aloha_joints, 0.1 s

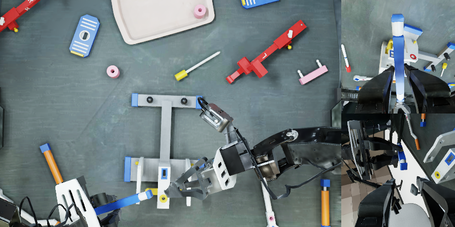R joints 5 -5 43 -36 -23 120, -106 -10 195, -32 88 -34, 11 -32 -94, 31. L joints -29 -1 17 16 61 123, -145 100 161, 11 -31 -95, 94 35 -1, 14. Camera 3 6 871, 3 -2 -100, 0 -100 2
[-0.509, -0.010, 0.300, 0.271, 1.073, 2.153, 0.23, 0.087, -0.085, 0.749, -0.630, -0.398, 2.093, 0.52]

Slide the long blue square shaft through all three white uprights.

[-0.509, -0.010, 0.300, 0.271, 1.073, 2.153, 0.00, 0.096, -0.018, 0.707, -0.572, -0.421, 2.042, 0.51]
